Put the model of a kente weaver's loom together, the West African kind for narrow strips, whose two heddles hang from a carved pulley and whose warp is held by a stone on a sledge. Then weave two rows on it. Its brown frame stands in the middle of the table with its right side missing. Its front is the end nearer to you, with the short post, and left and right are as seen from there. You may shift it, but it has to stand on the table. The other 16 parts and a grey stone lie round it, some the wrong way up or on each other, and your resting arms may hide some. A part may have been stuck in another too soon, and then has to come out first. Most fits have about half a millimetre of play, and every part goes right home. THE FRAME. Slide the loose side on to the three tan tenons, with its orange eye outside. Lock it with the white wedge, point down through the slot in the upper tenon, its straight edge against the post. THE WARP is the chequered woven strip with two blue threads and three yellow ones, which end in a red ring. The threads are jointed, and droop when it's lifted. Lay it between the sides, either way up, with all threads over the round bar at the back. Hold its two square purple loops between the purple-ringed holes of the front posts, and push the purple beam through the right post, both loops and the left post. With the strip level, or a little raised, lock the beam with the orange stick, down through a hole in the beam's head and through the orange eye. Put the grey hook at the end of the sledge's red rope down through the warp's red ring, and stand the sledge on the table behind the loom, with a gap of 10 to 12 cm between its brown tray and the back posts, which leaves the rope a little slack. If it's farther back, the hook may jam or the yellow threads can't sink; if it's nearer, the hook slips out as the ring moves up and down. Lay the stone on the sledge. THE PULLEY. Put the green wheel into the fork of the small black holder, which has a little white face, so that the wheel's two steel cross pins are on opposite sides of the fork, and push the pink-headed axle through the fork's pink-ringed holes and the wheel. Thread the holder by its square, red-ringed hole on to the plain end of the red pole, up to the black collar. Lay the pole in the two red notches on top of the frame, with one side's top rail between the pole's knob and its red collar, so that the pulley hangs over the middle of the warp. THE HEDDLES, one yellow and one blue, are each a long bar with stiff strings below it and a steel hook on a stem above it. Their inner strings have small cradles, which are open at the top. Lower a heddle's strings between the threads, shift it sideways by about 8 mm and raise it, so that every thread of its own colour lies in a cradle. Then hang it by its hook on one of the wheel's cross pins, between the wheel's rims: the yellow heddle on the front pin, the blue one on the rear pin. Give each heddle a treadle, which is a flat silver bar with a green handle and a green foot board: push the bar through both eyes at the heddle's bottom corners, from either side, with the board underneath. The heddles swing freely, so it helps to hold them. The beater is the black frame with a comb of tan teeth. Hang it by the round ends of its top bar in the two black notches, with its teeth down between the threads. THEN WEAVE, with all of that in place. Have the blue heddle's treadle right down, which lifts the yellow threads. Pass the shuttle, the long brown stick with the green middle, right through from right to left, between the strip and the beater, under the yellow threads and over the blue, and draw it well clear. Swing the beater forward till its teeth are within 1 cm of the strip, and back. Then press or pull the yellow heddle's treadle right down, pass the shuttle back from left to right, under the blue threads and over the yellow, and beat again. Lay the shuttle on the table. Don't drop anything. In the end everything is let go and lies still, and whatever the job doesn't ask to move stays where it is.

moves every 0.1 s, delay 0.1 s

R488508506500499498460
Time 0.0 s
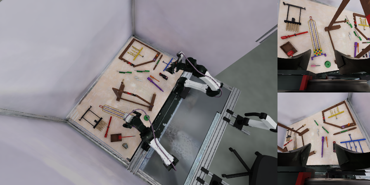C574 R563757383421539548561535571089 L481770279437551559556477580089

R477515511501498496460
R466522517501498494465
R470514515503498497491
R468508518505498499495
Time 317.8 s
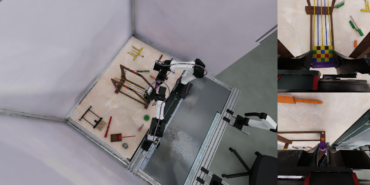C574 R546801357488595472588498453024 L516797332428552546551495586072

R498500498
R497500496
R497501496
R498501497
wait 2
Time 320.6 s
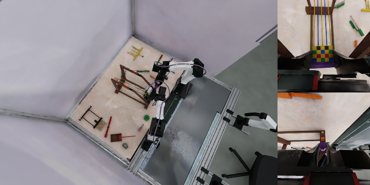C574 R544801354490595471588495453024 L516797332428552545551496586072

R499499501501500503490
R500499501500500503490
hold
hold
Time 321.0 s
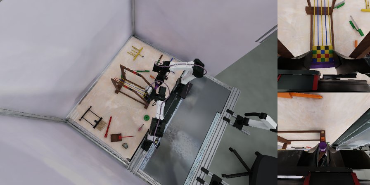C574 R544801354489595472588497453024 L516797332428552545551496586072

hold
R499499498
R497499496
R497499496
R497499496
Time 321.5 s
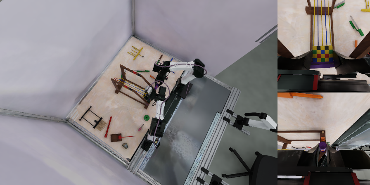C574 R544801354488595472588497453024 L516797332428552545551496586072

R498499496
R498499496
R497499497
R498499496
R498499496
R498499496
R498499496
R498499496
R497499498501500504490
R497500499503499506490
R498499499503499506490
R498499498502499504490
R499499498498499496490
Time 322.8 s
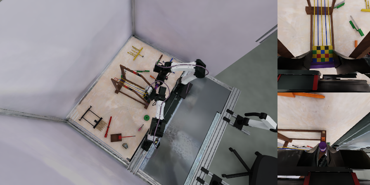C574 R544801354484595475588503453024 L516797332428552545551496586072

R500498498495499490490
R499498498495499490490
R498499498495499493490
R498499499498500500490
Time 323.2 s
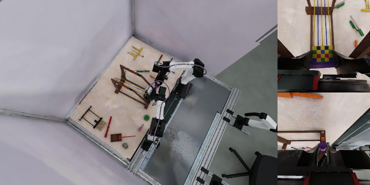C574 R544801354490596473588496453024 L516797332428552545551496586072

R499499499500500504490
R499499499500500504490
R498499499500500503490
R498499499
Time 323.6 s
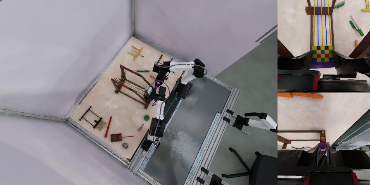C574 R544801354488596473588498453024 L516797332428552545551496586072

R499499499
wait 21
R498499497
R497499495
R497499495
R497499496
R497499496
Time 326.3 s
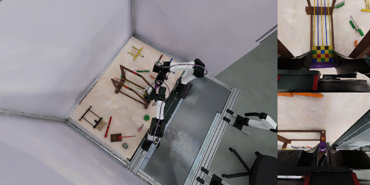C574 R544801354487596473588498453024 L516797331428552545551496586072

R497499497
R498499497
R498499498
R498499498
R498499498
R498499498
R498499498
R498499498
R498500500502500503490
R499501502505500505490
R499501502505500505490
R500501502504500505490
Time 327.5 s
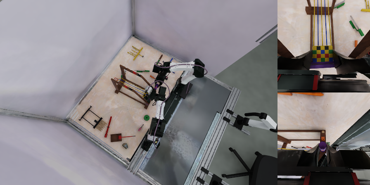C574 R544801353487596474588499453024 L516797332428552545551496586072

R501501502501500498490
R501500502498500492490
R500501502498499492490
R500501503498500494490
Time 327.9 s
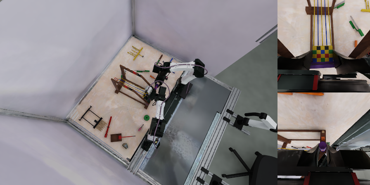C574 R544801353489596473588497453024 L516797332428552545551495586072

R500501503501500501490
R500501503502500505490
R500501503502500505490
R500502503502500505490
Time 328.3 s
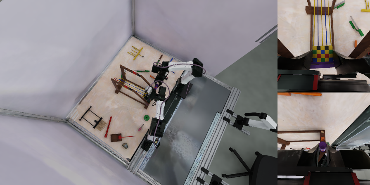C574 R544801353492596473588495453024 L516797331428552545551495586072

R500501503502500504490
R500501503502500503490
R500501503502500503490
R500501503502500503490
R500501503502500503490
R500501503502500503490
R500501503502500503490
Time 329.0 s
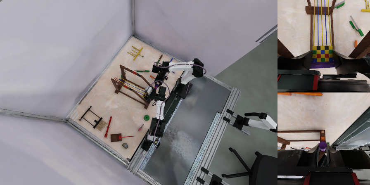C574 R544801353490596473588496453024 L516797331428552545551495586072

R500501503502500503490
R500501503
R500501502
R500501502
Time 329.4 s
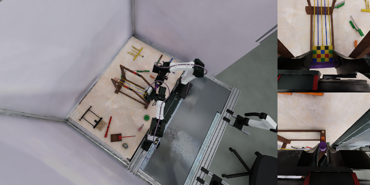C574 R544801353488596474588498453024 L516797331428552545551495586072

R500501502
R500501502
R500501502
R500501502
R500501502
R500501502
R500501502
R500501502
R500501502
R500501502
R500501502
R500501502
R499501500
R498501498
R498501498
R498501498
R498501498
R498501498
R498501498
R498501498
R498501498
R498501498
R499501497501500501490
R500500497502501504490
R501500497501501503490
R502500496
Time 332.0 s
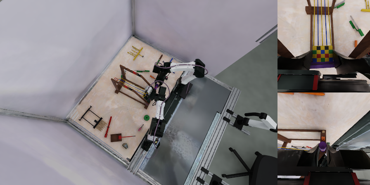C574 R544801353485596475588502453024 L516797332428552545551495586072

R502499496497501494490
R502499496494500489490
R502499496494500489490
R501499497494501490490
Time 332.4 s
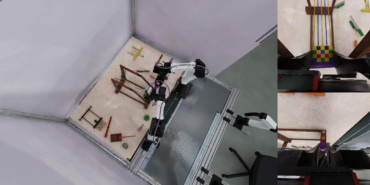C574 R544801353487596475588500453024 L516797332428552545551495586072

R501500497497501497490
R501500497499501501490
R501500497
R501500497
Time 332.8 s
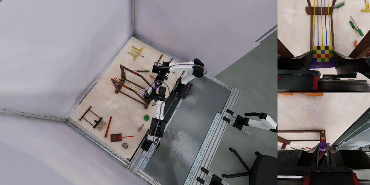C574 R544801353489596475588498453024 L516797332428552545551495586072

R501500497
R501500497
R501500497
R501500497
R501500497
R501500497
R501499498 L500500500
R502499500 L500499500
R502499500 L500499500499500500490
R501499499 L500498500
R502499499
R502499499 L500498500
R502499499
R502499499
R501499499
R502499499
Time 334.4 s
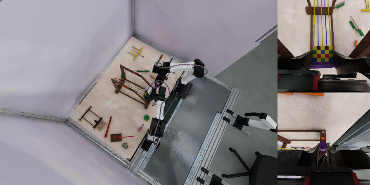C574 R544801353488596475588499453024 L516797332428552545551496586072

hold
R501499499
hold
hold
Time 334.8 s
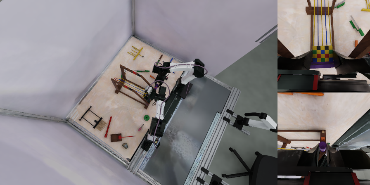C574 R544801353488596475588499453024 L516797332428552545551497586072

R502499499
R502499499
R502499499
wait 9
R499499497
R497500495
R497500495
R497500496
R498500496
R498500496
R498500496
R498500496
R498500497
R498500497
R497500500502499503490
R495500503505499507490
R495500503505499507490
R496500502505499506490
R497500502504499504490
R497499502500499498490
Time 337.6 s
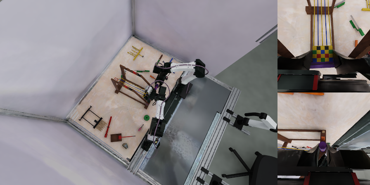C574 R544801353486596476588501453024 L516797332428553545551497586072

R497499502498499493490
R497499502498499493490
R496500502498499495490
R497500505502499502490
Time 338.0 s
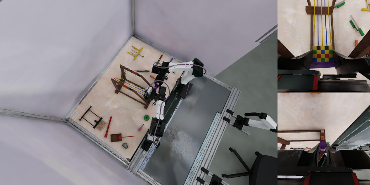C574 R543801352491596473588495453024 L516797331428553545551496586072

R497500505504499506490
R497500505504499506490
R498500505504499505490
R498500505504499504490
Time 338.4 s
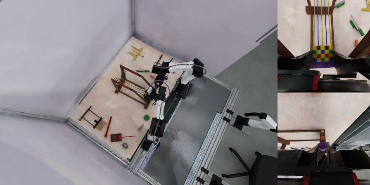C574 R543801352490596473588496453024 L516797331428553545551496586072

R498500505504499503490
R498500505504499503490
R498500505504499503490
R498500505504499503490
R498500505504499503490
R498500505504499503490
R498500505503499503490
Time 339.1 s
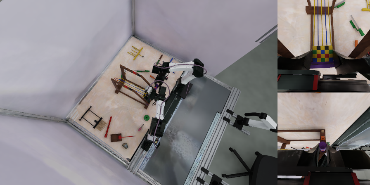C574 R543801352489596473588497453024 L516797331428553545551496586072

R498500505503499502490
R498500505503500502490
R498500505503500501490
R498500505503500501490
R498500505
R498500505503499501490
R498500505503499501490
R498500505
R498500505
R498500505
R498500505
R499500504
R499500504
R499500504
R499500504
R498500502
R496500500
R496500499
R496500499
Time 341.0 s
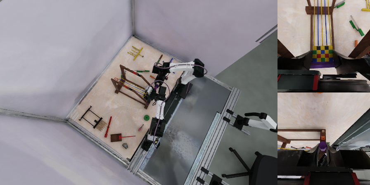C574 R543801352488596474588498453024 L516797332428553545551496586072

R497500500
R497501500
R497501500
R497501500
R497501500
R497501500
R497500500
R497500500
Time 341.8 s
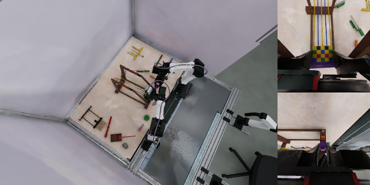C574 R543801352488596475588499453024 L516797332428553545551496586072

R497500501
R497500501
R498500501
R498500501
R498500501
R498500501
R498500501
R498500501
R498500501
R498500501
R498500501
R498500501
R498500501
R498500501
R498500501
R497500498
R497500496
R497500497
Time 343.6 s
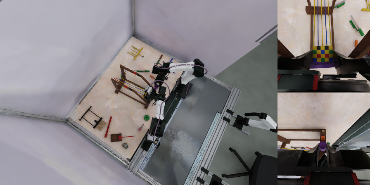C574 R543801352488596476588499453024 L516797332428553545551496586072

R497500497
R497501497
R497501497
R497501497
R497500497
R497500497
R497500497
R500501496499501502490
R502501494498501503490
R504501493498502503490
R505501493498502503490
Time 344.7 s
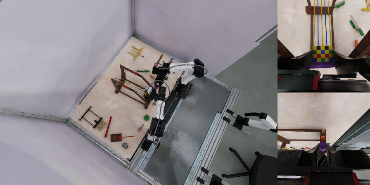C574 R543801352488597477589500454024 L516797331428553545551496586072

R505501493498502502490
R506500493494502496490
R506499492491502490490
R505499493491501490490
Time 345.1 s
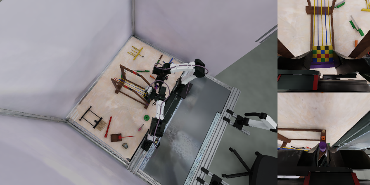C574 R543801352486597478588502453024 L516797332428553545551496586072

R505499493492501491490
R505499494495501498490
R505500494497501503490
R505500494497501503490
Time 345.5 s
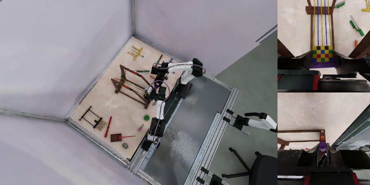C574 R543801351493597475588494453024 L516797331428553545550496586072

R505500494497501503490
R505500494497501502490
R505500494497502501490
R505500494496502501490
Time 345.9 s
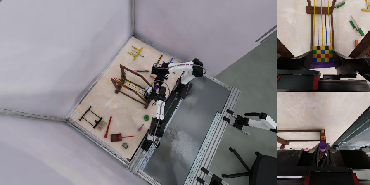C574 R543801351491597476588497453024 L516797331428553545551496586072

R505500494496502501490
R505500494496501501490
R505500494496501501490
R505500494496502501490
R505500494496502501490
R505500494496502500490
R505500494496502500490
R505500494496501500490
R505500494496501500490
R505500494496502500490
R505500494496502500490
R505500494496502500490
R505500494496502500490
R505500494496502500490
R505500495496501500490
R505500495496501499490
R505500495496501499490
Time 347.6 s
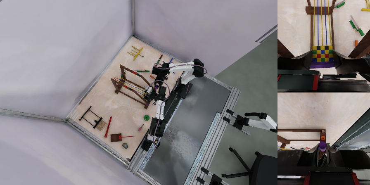C574 R543801351489597477588498453024 L516797332428552545551496586072

R505500495496501498490
R505500495496501498490
R505500495496501498490
R505500495496501498490
